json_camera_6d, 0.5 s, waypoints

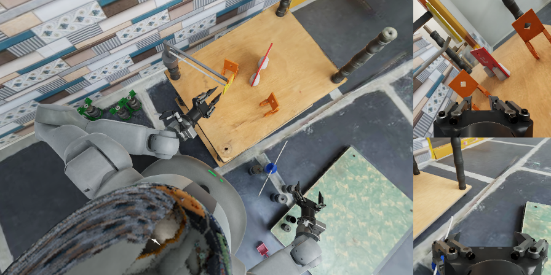R 450 218 994, 36 -60 71, 89 44 -7, 97. L 44 -180 877, 63 -69 35, 48 70 53, 29. Camera 1257, 0 -21 -98
{"right": {"position": [0.450, 0.218, 0.994], "rotation": [0.270, -0.664, -0.697, 0.894, 0.441, -0.075], "gripper": 0.097}, "left": {"position": [0.044, -0.180, 0.877], "rotation": [0.615, 0.163, -0.772, 0.476, 0.703, 0.528], "gripper": 0.029}}

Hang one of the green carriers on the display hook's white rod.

{"right": {"position": [0.450, 0.218, 0.994], "rotation": [0.270, -0.664, -0.697, 0.894, 0.441, -0.075], "gripper": 0.097}, "left": {"position": [-0.089, -0.193, 0.879], "rotation": [0.732, 0.532, -0.425, -0.016, 0.638, 0.770], "gripper": 0.031}}
